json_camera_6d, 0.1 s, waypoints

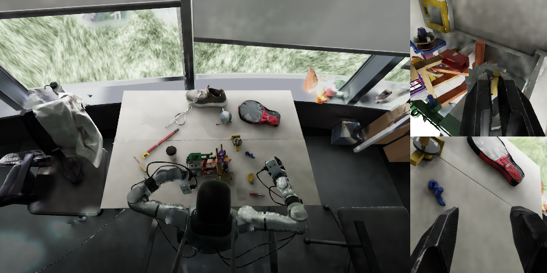R 335 125 1065, -11 -60 79, 82 -50 -26, 46. L -62 203 1077, 46 18 87, -87 30 40, 6. Camera 1154, 2 -46 -89
{"right": {"position": [0.335, 0.125, 1.065], "rotation": [-0.555, -0.624, -0.550, 0.825, -0.500, -0.265], "gripper": 0.046}, "left": {"position": [-0.062, 0.203, 1.077], "rotation": [0.188, 0.938, -0.290, -0.869, 0.296, 0.396], "gripper": 0.006}}

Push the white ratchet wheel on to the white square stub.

{"right": {"position": [0.334, 0.126, 1.065], "rotation": [-0.565, -0.619, -0.546, 0.818, -0.510, -0.267], "gripper": 0.045}, "left": {"position": [-0.061, 0.197, 1.078], "rotation": [0.178, 0.946, -0.270, -0.873, 0.279, 0.401], "gripper": 0.000}}
